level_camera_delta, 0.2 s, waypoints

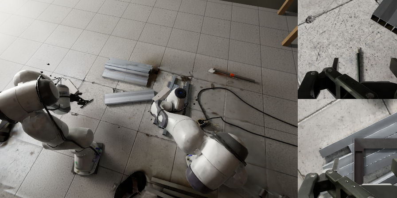R 120 1064 492, -16 97 16, 72 0 70, 88. L -493 1099 611, 43 81 40, 68 0 -73, 88. Camera 1180, 0 88 48, 100 0 0

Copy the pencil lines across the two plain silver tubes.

R500527499500500500460 L505528505500501500459
